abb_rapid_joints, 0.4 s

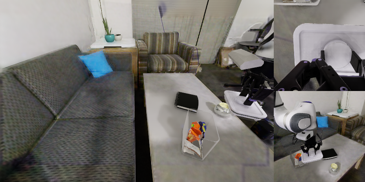R joints -5 44 3 -121 -10 166 127, 539 -9 235, 0 -1 -100, 84 -54 0, 50. Camera 274 480 508, 82 -14 -55, -18 -98 -1
MoveAbsJ [-5.5,43.7,3.1,-121.3,-10.0,165.6,126.7], vmax, fine, tool0;
g_MoveTo 49.6;

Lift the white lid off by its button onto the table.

MoveAbsJ [-10.4,48.4,3.4,-119.2,-10.8,167.8,121.0], vmax, fine, tool0;
g_MoveTo 10.1;
